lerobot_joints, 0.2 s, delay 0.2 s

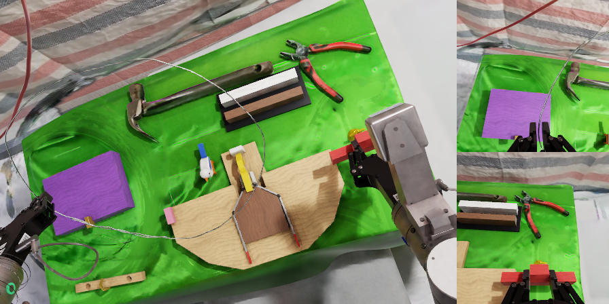R joints 14 54 -77 -104 65 -5 -50, 346 -211 125, 70 3 -71, 5 -100 0, 26. L joints -13 62 56 -111 -87 5 46, 414 286 197, 67 1 -74, 15 -98 12, 8. Camera 278 -105 713, 21 16 -96, -29 -93 -22
{"right_j1.pos": 13.8, "right_j2.pos": 53.6, "right_j3.pos": -76.7, "right_j4.pos": -103.5, "right_j5.pos": 65.4, "right_j6.pos": -4.6, "right_j7.pos": -49.5, "right_grip.pos": 37, "left_j1.pos": -12.8, "left_j2.pos": 61.5, "left_j3.pos": 56.1, "left_j4.pos": -110.8, "left_j5.pos": -87.2, "left_j6.pos": 5.2, "left_j7.pos": 46.2, "left_grip.pos": 11}

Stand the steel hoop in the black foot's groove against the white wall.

{"right_j1.pos": 13.8, "right_j2.pos": 53.6, "right_j3.pos": -76.7, "right_j4.pos": -103.5, "right_j5.pos": 65.4, "right_j6.pos": -4.6, "right_j7.pos": -49.5, "right_grip.pos": 0, "left_j1.pos": -15.7, "left_j2.pos": 54.9, "left_j3.pos": 61.6, "left_j4.pos": -116.3, "left_j5.pos": -68.3, "left_j6.pos": 7.0, "left_j7.pos": 54.9, "left_grip.pos": 0}
